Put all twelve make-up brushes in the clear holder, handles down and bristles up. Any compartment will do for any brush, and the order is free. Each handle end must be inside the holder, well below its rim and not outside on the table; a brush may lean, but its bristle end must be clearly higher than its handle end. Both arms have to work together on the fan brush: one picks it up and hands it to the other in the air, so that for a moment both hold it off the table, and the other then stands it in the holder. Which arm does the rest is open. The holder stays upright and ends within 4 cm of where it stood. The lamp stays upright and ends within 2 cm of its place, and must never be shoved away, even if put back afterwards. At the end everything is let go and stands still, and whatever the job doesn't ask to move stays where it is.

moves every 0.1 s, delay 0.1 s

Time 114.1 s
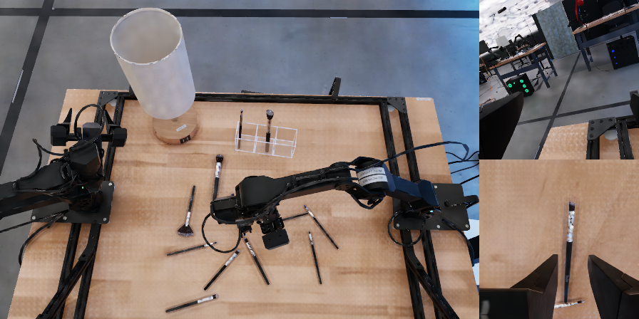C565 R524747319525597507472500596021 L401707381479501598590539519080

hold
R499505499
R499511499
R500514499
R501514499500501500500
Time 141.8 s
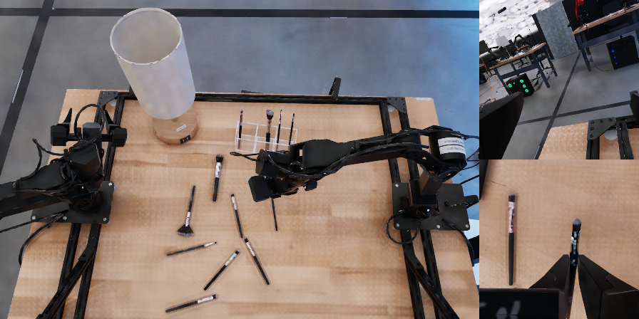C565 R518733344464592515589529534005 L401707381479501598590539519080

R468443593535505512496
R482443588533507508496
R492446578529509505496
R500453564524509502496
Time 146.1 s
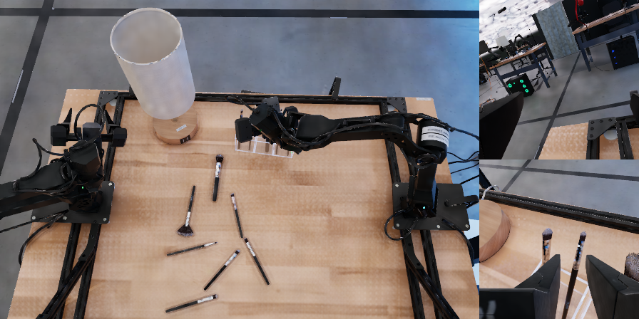C565 R512724388461560570591517537020 L401707381479501598590539519080

R504488492500500500505
R503488492
R502493495
R501497498
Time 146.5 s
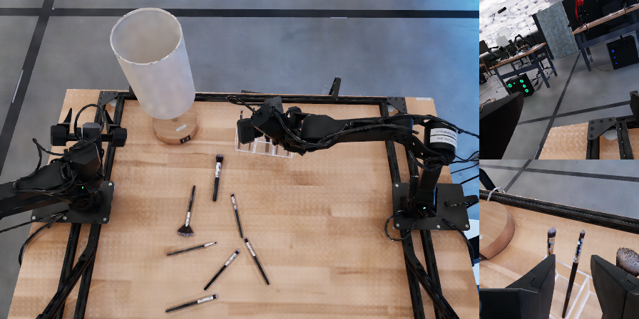C565 R513720385461560570591517537025 L401707381479501598590539519080

hold
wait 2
R503496507500501501500
R512483524500502505500
R526465545501503510500
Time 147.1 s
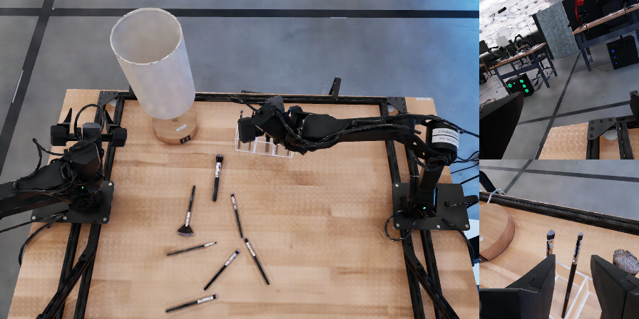C565 R515717389460559570592519535025 L401707381479501598590539519080

R540449560504505513500
R552441563507505514500
R560439558509505513500
R561442546511504511500
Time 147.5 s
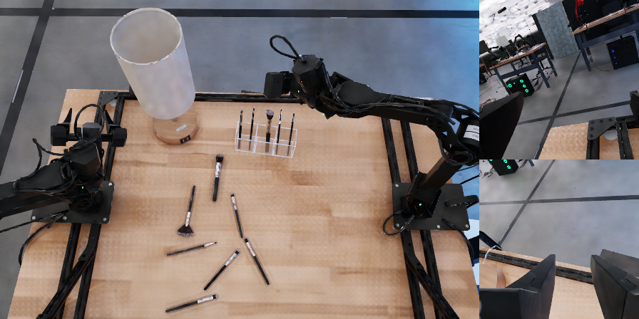C565 R534695413456545577589534531025 L401707381479501598590539519080

R553453532511503508500
R534471517508502505500
R514488506503501502500
R502498501
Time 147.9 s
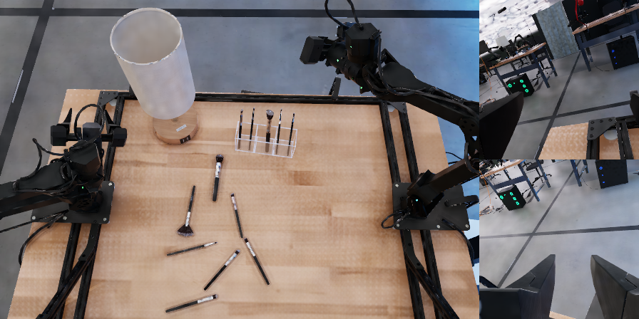C565 R549682422455533583587538532025 L401707381479501598590539519080

hold
hold
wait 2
L506503501499503502500
L521513501495510507500
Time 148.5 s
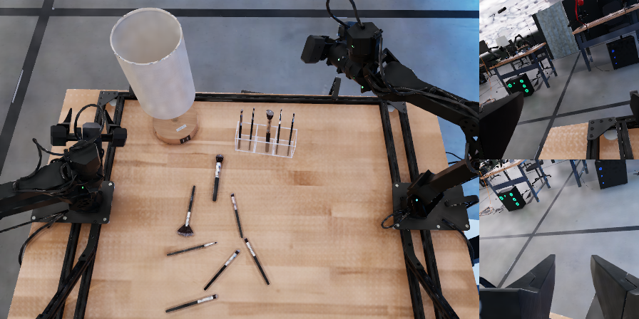C565 R549682422456533583587538532025 L401707381479501598590539519080

L536527499491519514500
L543538495487524517500
L538543490485523520500
L527540487485518517500
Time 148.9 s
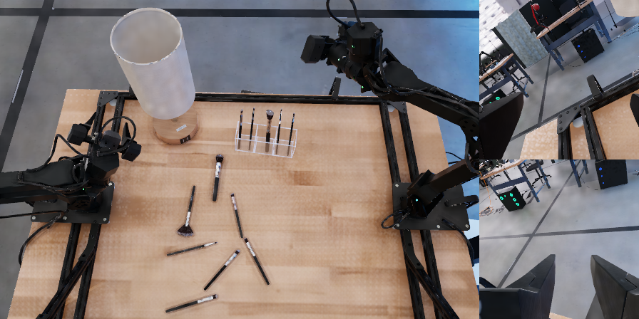C565 R549682422456533583587538532025 L417721379507516598579560485080

L514527490490511511500
L505511496496504505500
L500502499
hold
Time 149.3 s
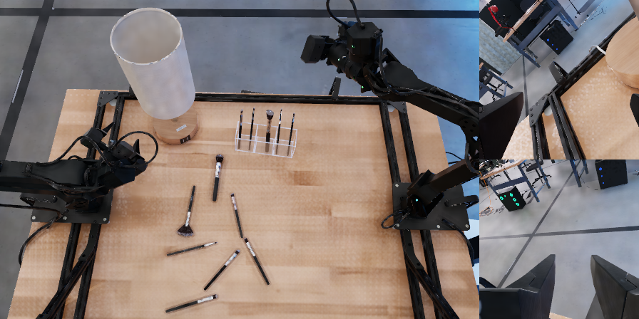C565 R549682422456533583587538532025 L420728377514525596570566472080

hold
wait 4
L501500500499500499500
L506499499497501498500
L511497497493502496500
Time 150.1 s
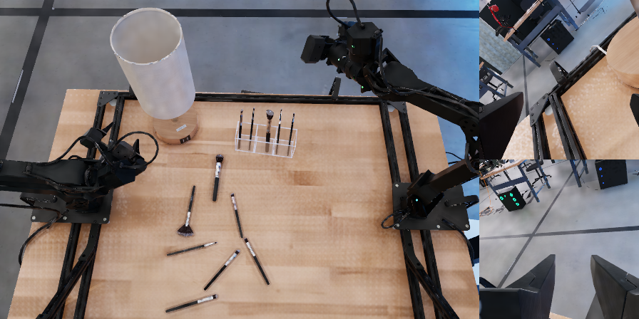C565 R549682422456533583587538532025 L420728377514527595570565471080

L517496495490503494500
L523495494486503492500
L528496491483503491500
L533496488479502490500
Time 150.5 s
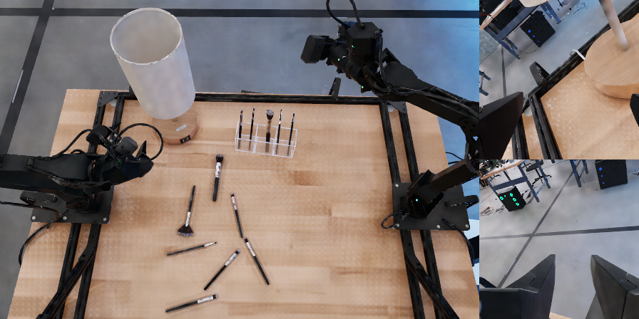C565 R549682422456533583587538532025 L429726374521542588575551458080

L538498485476500490500
L542500483474498490500
L545502480472496490500
L548503477469493490500
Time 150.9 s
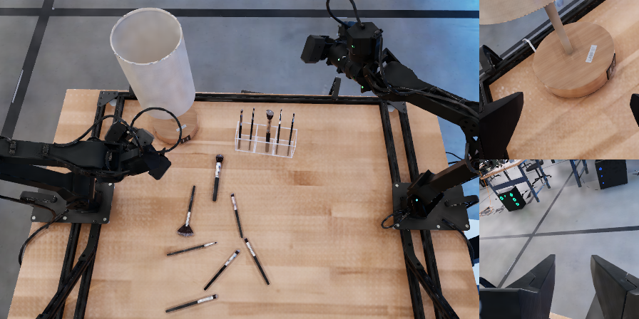C565 R549682422456533583587538532025 L445726367526567569581525446080

L549506474468490492500
L549509472467488494500
L549512471467485496500
L548513470467484498500
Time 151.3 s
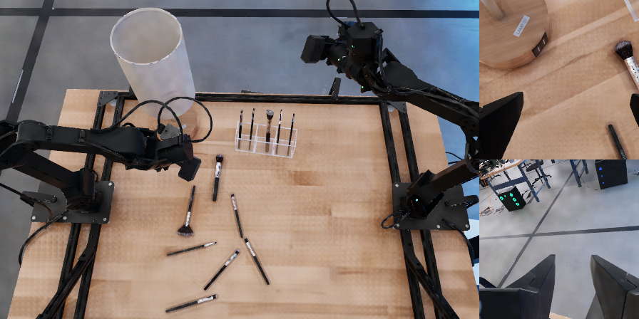C565 R549682422456533583587538532025 L464729356523590538590495457080

L546515470468482500500
L544515471469481501500
L541515472470481503500
L538515474472482504500
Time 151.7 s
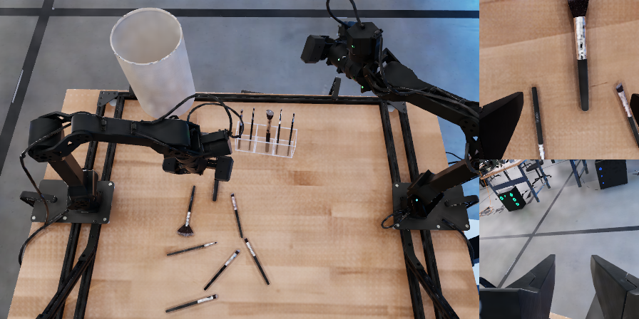C565 R549682422456533583587538532025 L482736344515599502598485487080

L533514477475483505500
L528513481479484506500
L523511483482486506500
L519509487485489506500
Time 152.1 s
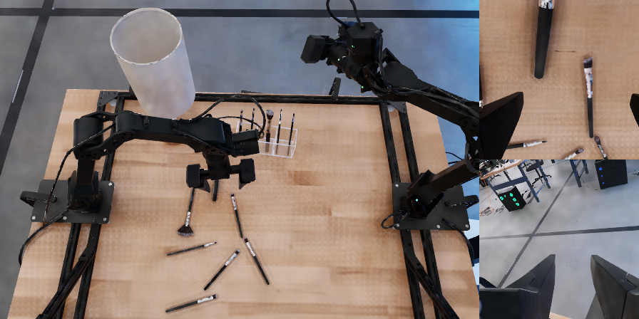C565 R549682422456533583587538532025 L493742336509597476599494513080

L513507490489492504500
L508504495494495502500
L503502498498498501500
hold
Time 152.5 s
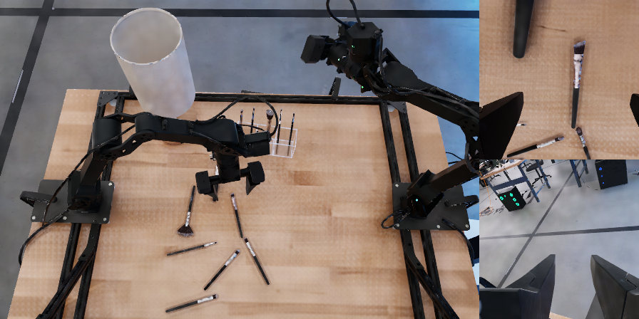C565 R549682422456533583587538532025 L497744334507594467598500521080

hold
hold
hold
L501504499500500500460
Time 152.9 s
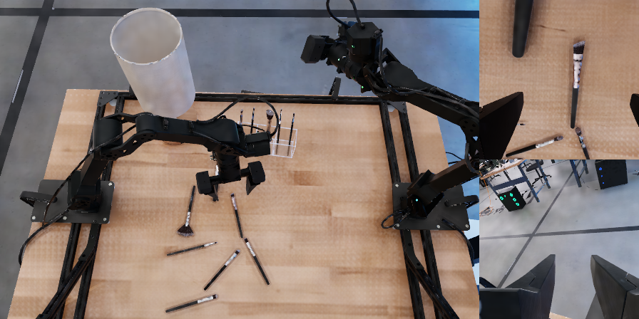C565 R549682422456533583587538532025 L497744334507594467598500521080

L502508498500500499460
L501510498500500499460
L501510498500500500477
L501511497499499500489
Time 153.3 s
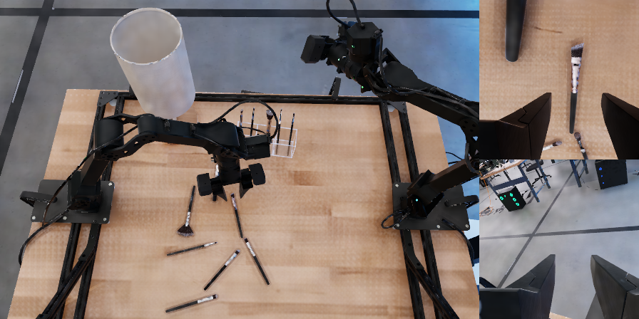C565 R549682422456533583587538532025 L497747333508594467598499521033

L501511497
L501511499
L501511499
L501511499
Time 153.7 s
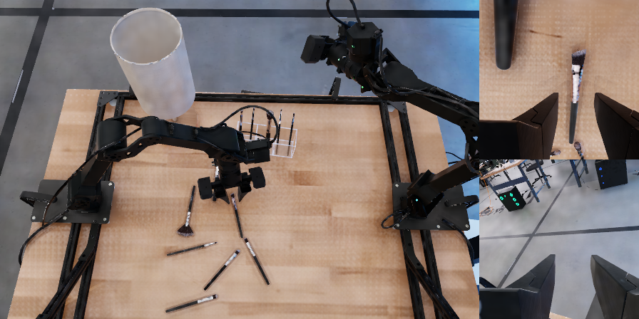C565 R549682422456533583587538532025 L498751332509594467598499522026

L500511500
L500509500
L500508499
L500504499500500500474
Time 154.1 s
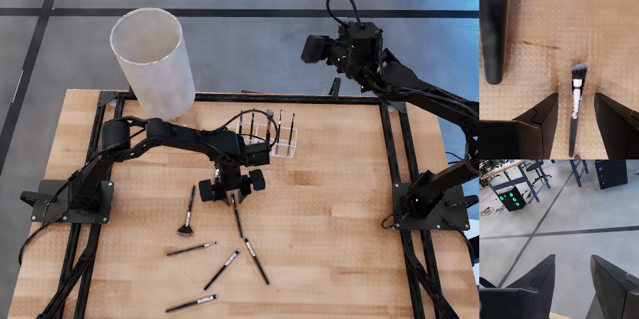C565 R549682422456533583587538532025 L498755332509594466598499522026

L499502500500500500474
L499502500500500500485
L498500502501500500494
L498501501501500501494
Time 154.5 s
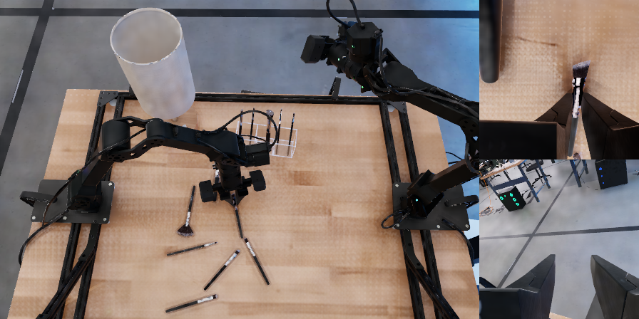C565 R549682422456533583587538532025 L498755332510593466598498522007

L498502501501500501494
L499495501
L498490500
L499486500
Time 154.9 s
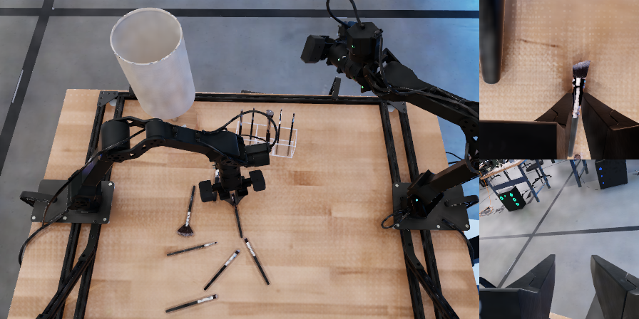C565 R549682422456533583587538532025 L498754332509594467598498522007

L500485500
L500485500
L499485500
L500491500
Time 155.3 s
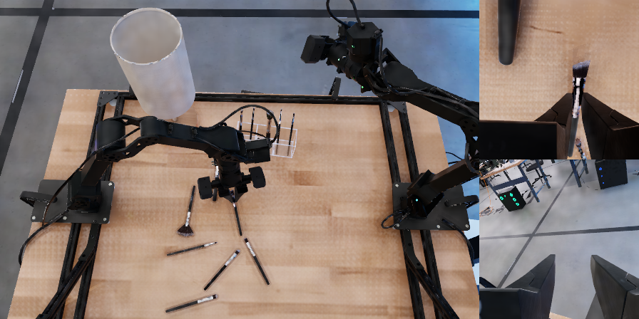C565 R549682422456533583587538532025 L498747332508594467598499522007

L500497500
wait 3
L502499502501501499494
L505499508505503497494
L511496516510506494494
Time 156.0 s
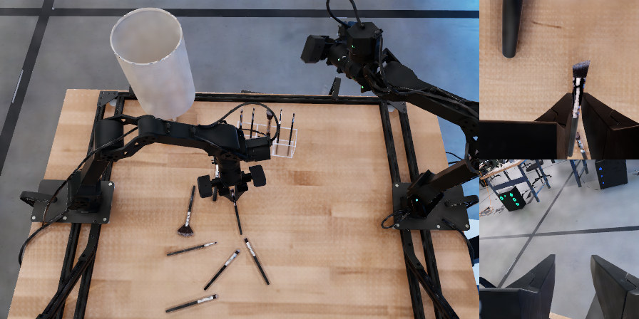C565 R549682422456533583587538532025 L498746333509594468598497520007

L516493525516509491494
L521489533521511489494
L524484538526512488494
L526476543529512488494
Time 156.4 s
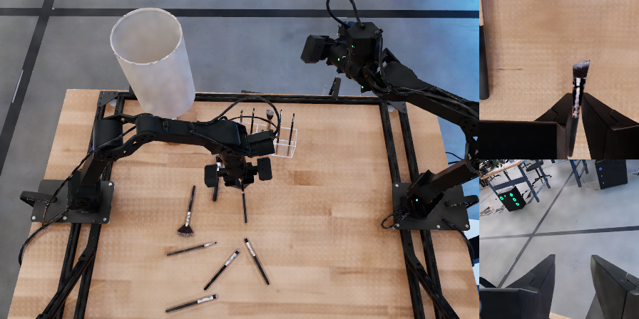C565 R549682422456533583587538532025 L506743345520598492598480502007

L526469546532512490494
L525463548534511491494
L521457548535509493494
L517452546534507495494
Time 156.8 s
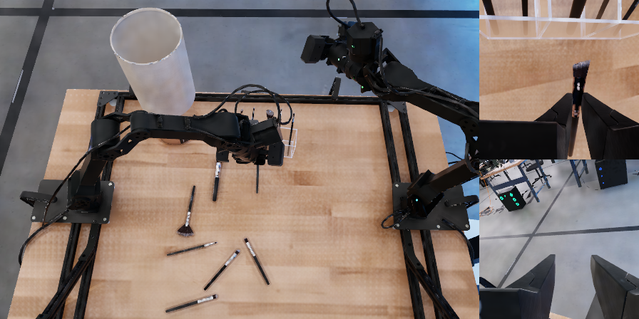C565 R549682422456533583587538532025 L517730364535588531593472474007

L512450543533504497494
L508449539530501498494
L504451532527499500494
L500456527523498501494
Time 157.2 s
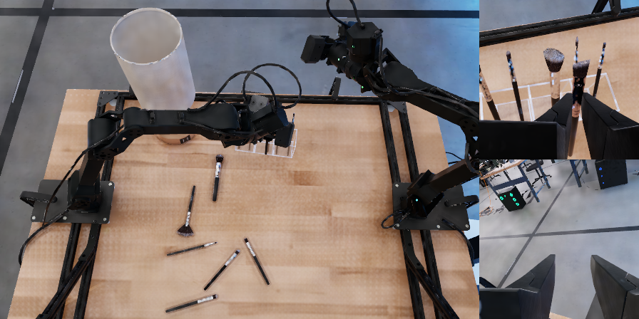C565 R549682422456533583587538532025 L521710379540567562590483460007

L497463521519497501494
L497472515513498501494
L498483509508498501494
L499493503503499500494
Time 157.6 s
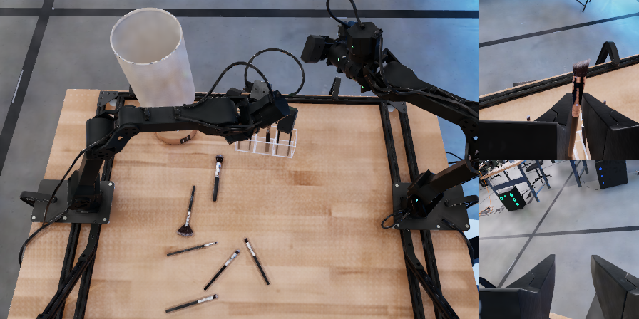C565 R549682422456533583587538532025 L521698386537554576591493460007

hold
hold
hold
hold
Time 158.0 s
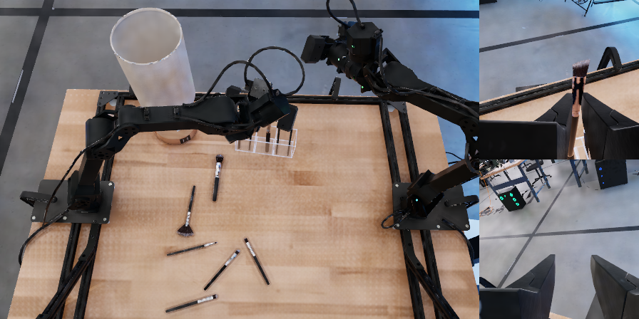C565 R549682422456533583587538532025 L521698386537553576591493460007

L500506500
L500512500
L500514500499500501494
L500513499
L500514499498501500494
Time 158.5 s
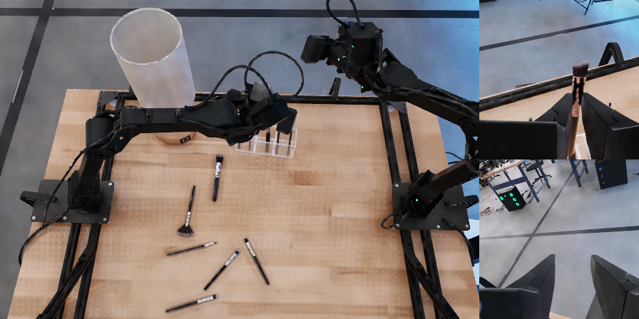C565 R549682422456533583587538532025 L521703386537554576591494460007

L500514500
L500514501
L500513500499500500494
L499514500
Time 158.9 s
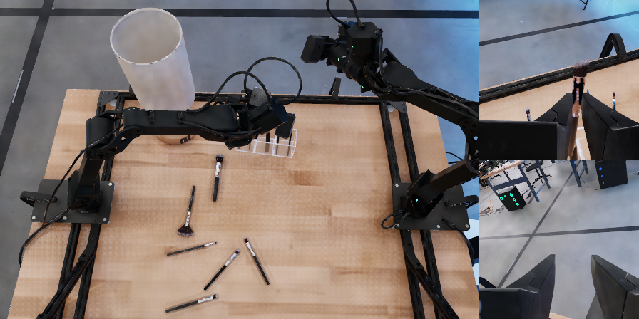C565 R549682422456533583587538532025 L520709386538555574591493459007

L500513500
L500514500
L499514500
L499514500
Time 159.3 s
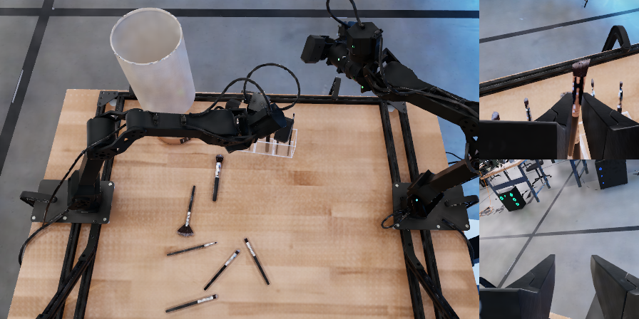C565 R549682422456533583587538532025 L520714385537556574591493459007

L500514500
L500514499
L499514498
L499514498
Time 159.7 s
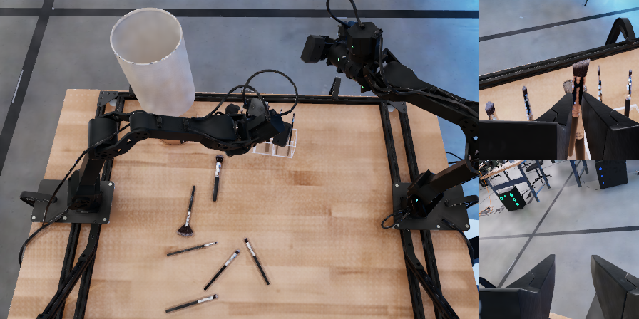C565 R549682422456533583587538532025 L520720385537556574591493460007

L500514497
L500512498
L501512497
L500508498
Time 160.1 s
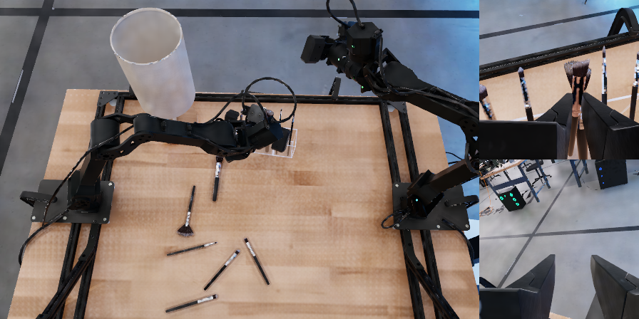C565 R549682422456533583587538532025 L520725384537556574591493459007

L500507499
L500506499
L500504500500500500515
L500502500500500501515
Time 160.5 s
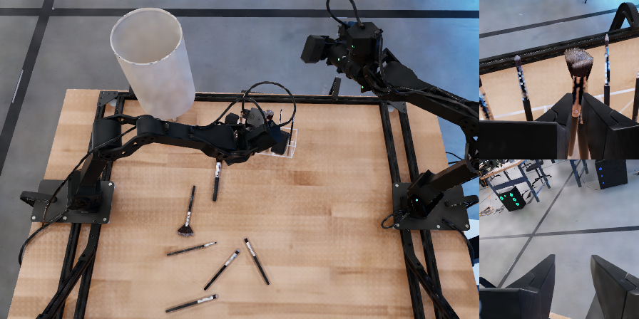C565 R549682422456533583587538532025 L520727384537556574591493459008

L500499501500499500512
hold
hold
hold
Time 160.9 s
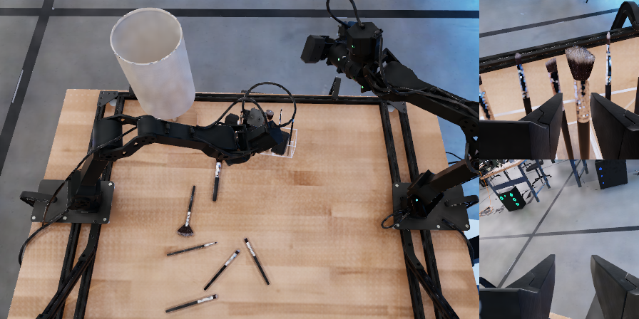C565 R549682422455533583587538532025 L519727384537556574591493460020

hold
L498496497
L497491493
L497488492500500500510
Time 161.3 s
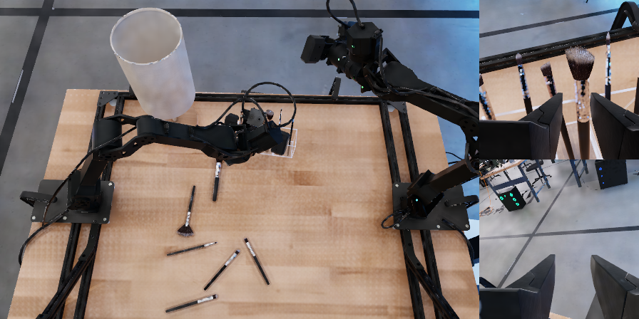C565 R549682422455533583587538532025 L519726383537556574591493460020

L496488492500500500510
L497488492500500500507
L496489491
L498493495
